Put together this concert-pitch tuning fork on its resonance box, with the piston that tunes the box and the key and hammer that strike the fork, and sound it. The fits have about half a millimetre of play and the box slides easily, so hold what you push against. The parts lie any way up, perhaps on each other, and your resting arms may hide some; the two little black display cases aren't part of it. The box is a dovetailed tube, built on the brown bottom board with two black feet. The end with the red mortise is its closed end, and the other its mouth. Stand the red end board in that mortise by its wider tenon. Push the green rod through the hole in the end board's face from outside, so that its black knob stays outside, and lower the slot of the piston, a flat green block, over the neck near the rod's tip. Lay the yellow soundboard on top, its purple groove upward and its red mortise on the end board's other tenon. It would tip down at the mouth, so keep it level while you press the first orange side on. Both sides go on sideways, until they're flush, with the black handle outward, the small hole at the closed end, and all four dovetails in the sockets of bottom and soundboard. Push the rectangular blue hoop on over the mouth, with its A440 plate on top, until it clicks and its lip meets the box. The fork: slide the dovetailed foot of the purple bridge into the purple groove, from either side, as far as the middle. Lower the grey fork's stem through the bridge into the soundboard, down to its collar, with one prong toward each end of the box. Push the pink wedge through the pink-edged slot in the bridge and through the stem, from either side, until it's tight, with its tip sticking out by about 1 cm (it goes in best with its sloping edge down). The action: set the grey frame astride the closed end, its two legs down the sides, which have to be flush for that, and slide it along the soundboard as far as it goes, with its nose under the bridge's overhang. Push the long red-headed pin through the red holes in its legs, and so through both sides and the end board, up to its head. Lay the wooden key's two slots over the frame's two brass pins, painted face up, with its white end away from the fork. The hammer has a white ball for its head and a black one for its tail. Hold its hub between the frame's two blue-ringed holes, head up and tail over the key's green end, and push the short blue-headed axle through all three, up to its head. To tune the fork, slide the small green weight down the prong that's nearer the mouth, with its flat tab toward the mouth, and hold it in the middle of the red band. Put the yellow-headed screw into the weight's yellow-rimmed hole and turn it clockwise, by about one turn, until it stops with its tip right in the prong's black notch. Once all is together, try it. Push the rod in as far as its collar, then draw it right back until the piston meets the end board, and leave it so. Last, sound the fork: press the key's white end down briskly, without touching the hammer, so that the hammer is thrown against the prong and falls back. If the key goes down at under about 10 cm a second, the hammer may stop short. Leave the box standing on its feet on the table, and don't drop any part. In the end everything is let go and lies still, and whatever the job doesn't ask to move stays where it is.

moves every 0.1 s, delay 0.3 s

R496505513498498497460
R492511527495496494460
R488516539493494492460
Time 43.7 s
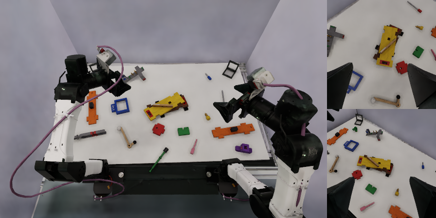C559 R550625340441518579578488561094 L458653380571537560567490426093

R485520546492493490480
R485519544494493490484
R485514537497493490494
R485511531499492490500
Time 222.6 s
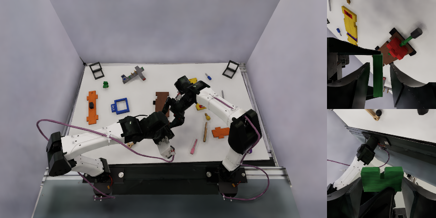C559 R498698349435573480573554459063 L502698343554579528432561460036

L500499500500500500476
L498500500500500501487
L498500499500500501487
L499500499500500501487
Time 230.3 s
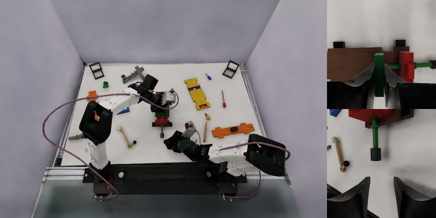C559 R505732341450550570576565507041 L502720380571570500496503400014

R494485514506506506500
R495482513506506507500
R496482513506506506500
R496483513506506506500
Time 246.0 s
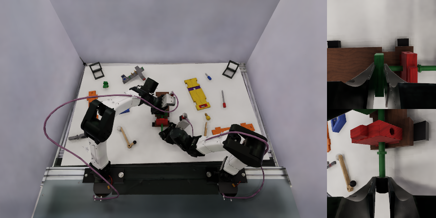C559 R497733353452552571572569498020 L502726380570571500496504400014

hold
hold
hold
hold
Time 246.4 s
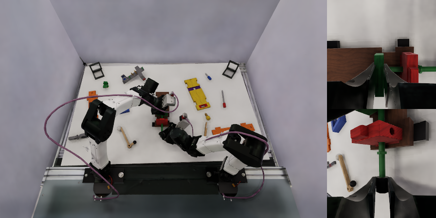C559 R497733353452552571572569498020 L503727380570571500496503400014

L499502499
L499504499
L499505499
L499506499
L499507500
L499507499
L499505499
L499505499
L499505499
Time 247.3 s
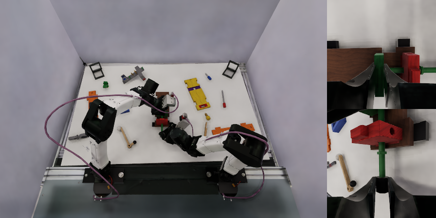C559 R497733353452552571572569498020 L503728380570571500496503400014

L499505499
L499505499
L499505499
L499505499
L499505499
L498505499
L498505499
L498505499
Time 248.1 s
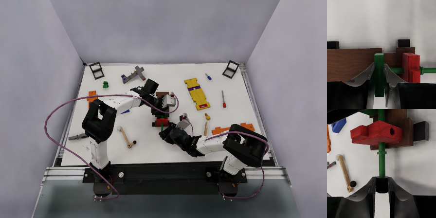C559 R497733353452552571572569498020 L503728380571571500496504400014

L498505499
L498505499
R500500500500499500516 L498505499499500501516
R500499500500499500516 L498505499499500501516
R500500499500499500516 L498505499499500501515
hold
R500501498 L501493503
R501502498 L501492503
R501502498 L501493503
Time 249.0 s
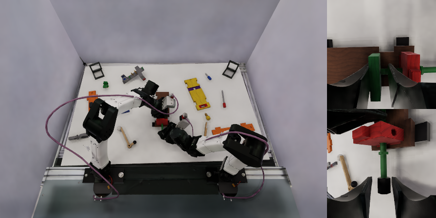C559 R497733353452551571572570498035 L502731379570572498496501400029

R501502498 L501490504
R501502499 L501488505
R501501499 L496479505
L492471505
L487464504
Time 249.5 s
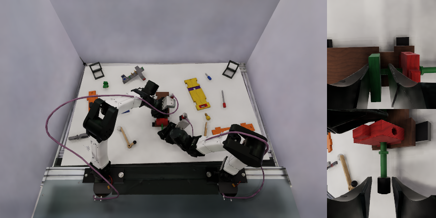C559 R497733353451551571572570499035 L502731379569572498496501400029

L483457506503501498500
R504495496 L478455510504500498500
R507489491 L476456512505500498500
R509485489 L470464517505499500500
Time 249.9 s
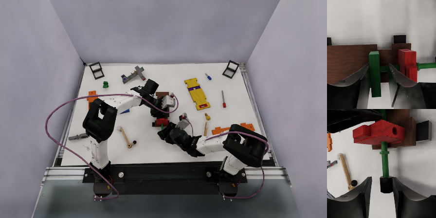C559 R496733353451551571572570499035 L500727379568573497496499400029

R511486488 L464471521505498502500
R511496489499501497500 L468476520504498502500
R511501489498502496500 L464479521505498503500
R513503490498503496500 L462482521505498505500
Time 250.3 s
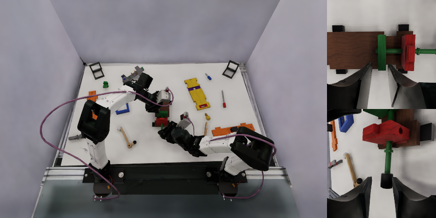C559 R497728352450549571570571500035 L493720383567574500498501400029

R513501491498503496500 L457484523505497506500
R511501494498504497500 L465487519504498505500
R512501497499504496500 L463492518503498506500
R512500500499504494500 L460496517502498508500
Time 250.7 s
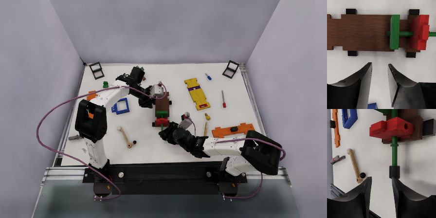C559 R498724349448550570571571502035 L484716389566575504501504400029

R511496501500503493500 L454498520502497509500
R508494502500503495500 L461499517502497508500
R506490511501502492500 L459501515501497508500
R508490519502502488500 L458502513501498508500
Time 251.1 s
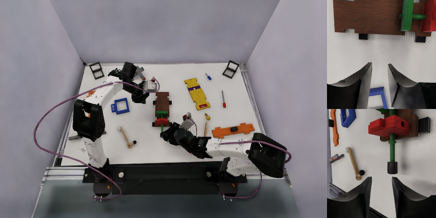C559 R501723347450552569572569501035 L475712394563578508504507400029

R509488525502501484500 L452502516501498509500
R508493520502501486500 L460502514501498507500
R511499520500499483500 L458503512500498508500
R513504521498497481500 L458504510500498508500
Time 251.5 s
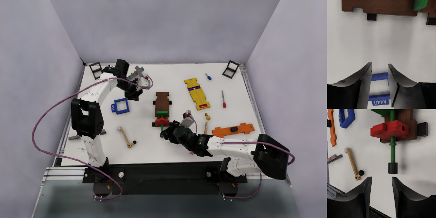C559 R502719349453554570576565501035 L464713398558581511507508401029

R515500529498497479500 L451504512500498509500
R511499522499497484500 L459503510500498508500
R511501521498496484500 L457504508499498508500
R514505524497495483500 L457505505498499509500
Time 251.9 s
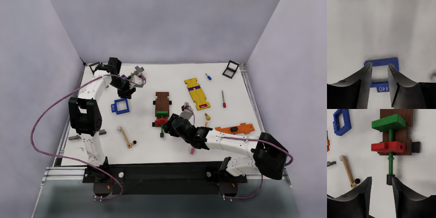C559 R504715358461559571585553502035 L452714403552584513510509401029

R516503534496495481500 L450506506498498509500
R512502527497496485500 L458505505498498508500
R512503526496494485500 L456505502498499508500
R514507527495494485500 L457505500497499508500
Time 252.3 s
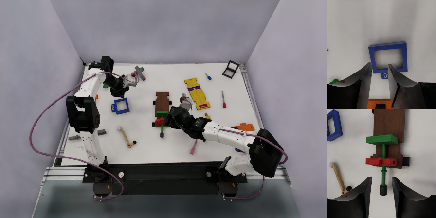C559 R507714365467563570590543504035 L443715405547587514512510401029

R518507537494494484500 L451505500497499508500
R515507530495495487500 L457505500497499507500
R516508528495494488500 L455506497497499507500
R518509527495493488500 L456505494496500507500
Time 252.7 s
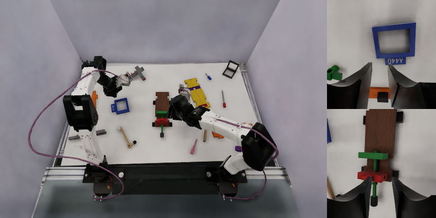C559 R510713375473569567595531506035 L431716407542590514514509401029

R522509535494493487500 L451505493496500508500
R518508529495495490500 L458504494496500507500
R519509526494494490500 L457505492495500507500
R521510524494493490500 L456505489494500507500
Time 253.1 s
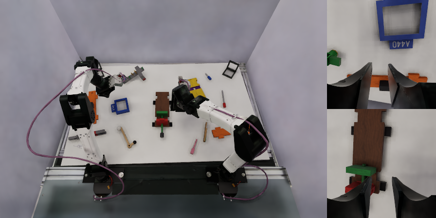C559 R516714385478574564597521509035 L420718408537592514516509402029

R526510531493493490500 L452505488494500507500
R523510526494495492500 L459504488494500506500
R524511523494494493500 L458505485494500505500
R525512521493493493500 L458505483493501505500
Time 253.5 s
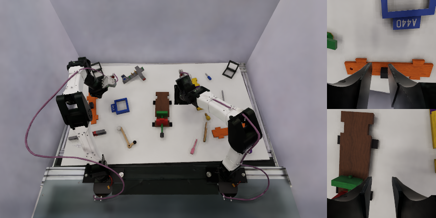C559 R522715395482578560598513513035 L409719407532594513517507402029

R529512527493493493500 L454505480493501505500
R524511523494495494500 L460504482493500505500
R526513520494495494500 L473502485494501504500
R526513518493493494500 L487500490496502503500
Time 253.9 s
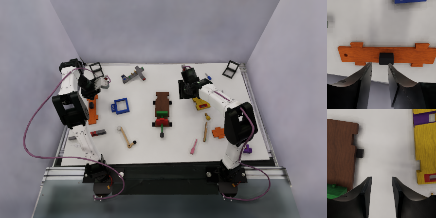C559 R529716404484581557598507517035 L397721405528595510518505402029

R530513522493493495500 L495499493497502502500
R528512519494495496500 L496499494497502501500
R526513513494496496500 L496500494497502501500
R519513508494495497500 L496500494497501501500
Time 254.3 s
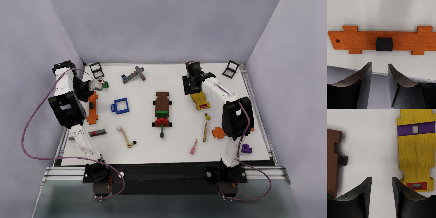C559 R537718411486584553598503521035 L390722403526596508519503402029

R516511509495495498500 L496500494497501501500
R516510508495496499500 L496500496
R515510506495498499500 L497500497
R512509504496498499500 L498501498
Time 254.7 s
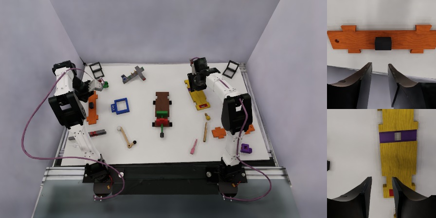C559 R546720417488586550597500524035 L389722402525597506518502402029

R509508504496498499500 L498501499
R508509503496498500500
R509508505496499500500
R509509504496499500500
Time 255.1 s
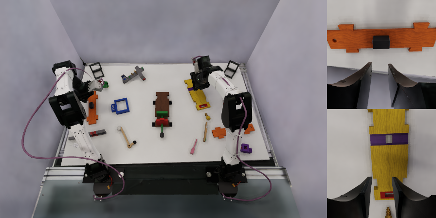C559 R550721419488587548596499526035 L389722402525597505517500401029

R507508502496500500500
R504508501497500500500
R502507499497500500500
R501506500
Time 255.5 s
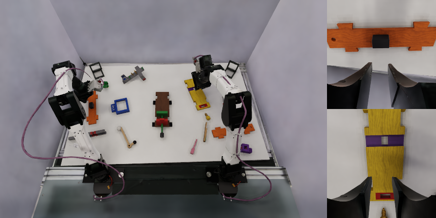C559 R552722421488587547596498528035 L389722401525597505518500402029

R501506500
R501506499
R501506499
R501504499
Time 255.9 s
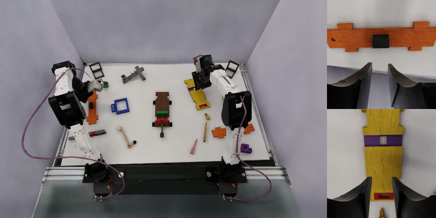C559 R553722421488588547596498528035 L389722401525597504518500402029

R501502500
hold
hold
hold
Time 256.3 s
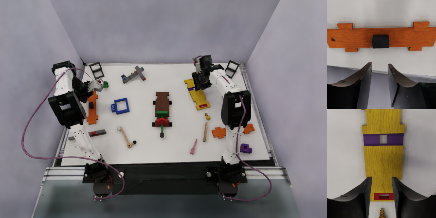C559 R553724421488589545596499528035 L389722401525597504518500402029

hold
L501506500501500500529
L502512500501500500529
L503518500500499500522
L505521498
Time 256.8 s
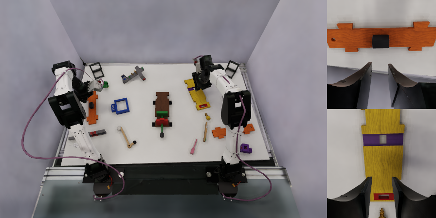C559 R553724421488589544596499528035 L389722401525597505518500402036

L505520500
L506521500
L506520500
L507518500
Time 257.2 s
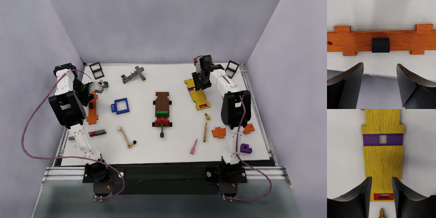C559 R553724421488589544596499528035 L389727401525597504518500402057

L507515501
L507512501
L507510501
L508509499
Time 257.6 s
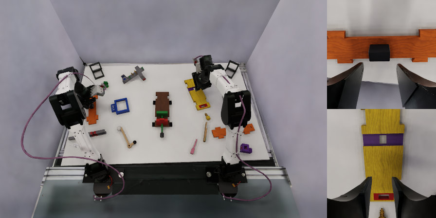C559 R553724421488589544596499528035 L389733401525597504518500402057

L508510499
L508511498
L509510498
L509509498
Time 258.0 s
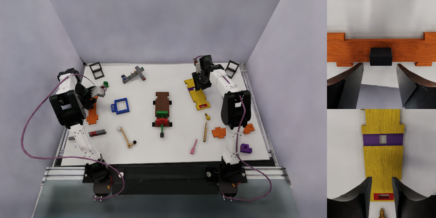C559 R553724421488589544596499528035 L389735401524597505519501402057

L509506498
L508505498
L508504497
L508504497
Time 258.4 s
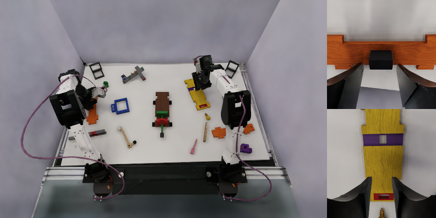C559 R553724421488589544596499528035 L389737402524597506519501402057

L508503497
L505501499
L502499499
L499498500
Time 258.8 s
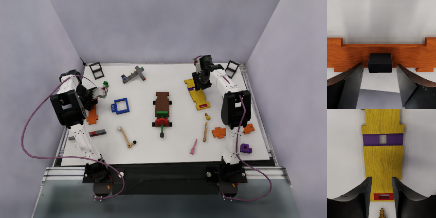C559 R553724421488589544596499528035 L390738401524597505519500402058

L499498500
L500498500
L500498500
L500498500
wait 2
L500498500
hold
L501498500501500500460
L501498500501500500460
L501499500501500500460
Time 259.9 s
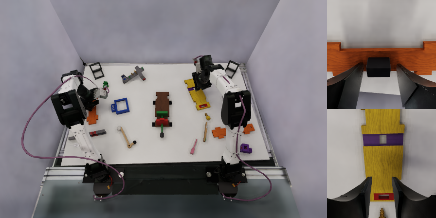C559 R553724421488589544596499528035 L391739401525597505519500402058

L501500499499500499467
L500499501500500499466
L500499501500500499466
L500490501
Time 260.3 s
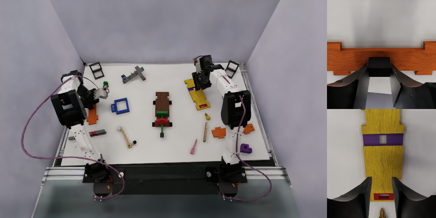C559 R553724421488589544596499528035 L391738401524597505518501402034

L500481501
L500473501
L500467503
L500474502
L501481500
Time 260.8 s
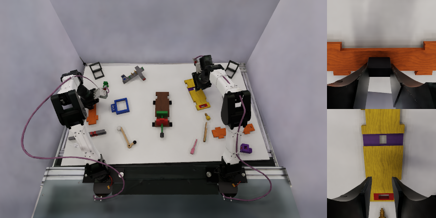C559 R553724421488589544596499528035 L391736401525597504519500402034

L501488499
L500490500
L499490502
L499490503
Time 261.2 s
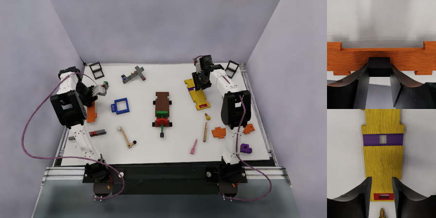C559 R553724421488589544596499528035 L391732401525597504519499402034

L499490504
L499491504
L499493503
L499497501
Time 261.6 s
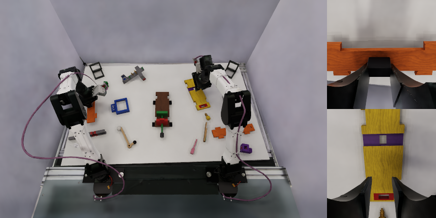C559 R553724421488589545596499528035 L391731400526597503519498402034

hold
hold
hold
hold
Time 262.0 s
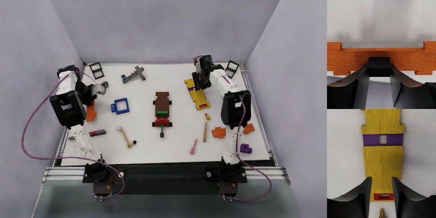C559 R553724421488589545596499528035 L391729401525597505519500402034

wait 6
L518486501500498501490
L536471503499496502490
L553457502499494502490
L564447500500493503490
L559453498500492503490
L549464495498490502490
L541475496497489502490
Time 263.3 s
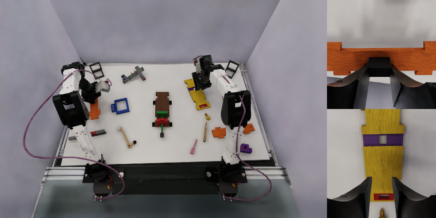C559 R553724421488589545596499528035 L401723403525597506520501402034

L526487497496490502490
L528495501497490503490
L532500505498491503490
L539504510499491503490
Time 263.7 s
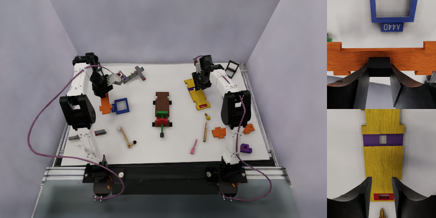C559 R553724421488589545596499528035 L419710403525597508525502403034

L531504511500493503490
L530512515500492502490
L528520519500492503490
L531528523500491503490
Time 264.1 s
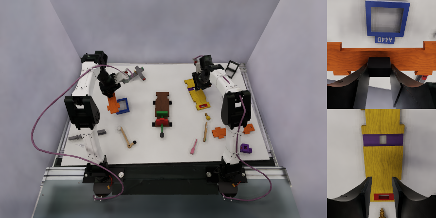C559 R553724421488589545596499528035 L429709402524597508529500404034

L526527522500493503490
L531529522500494502490
L531528523501493502490
L533531525502492502490
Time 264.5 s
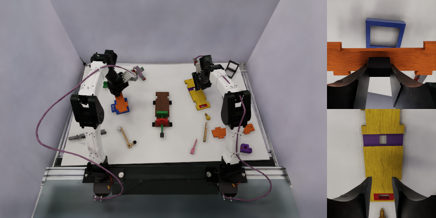C559 R553724421488589545596499528035 L440712405524597508534499406034

L526528521502493502490
L528529519502494502490
L526527518502494502490
L526527518502494502490
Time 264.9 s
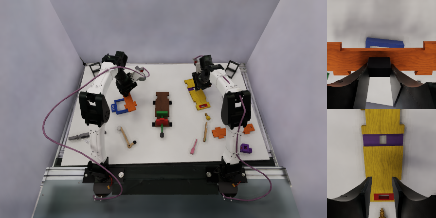C559 R553724421488589545596499528035 L448717408524597508537499407034

L520525517502495502490
L514526514502496502490
L509525513503497502490
L506526512502497502490
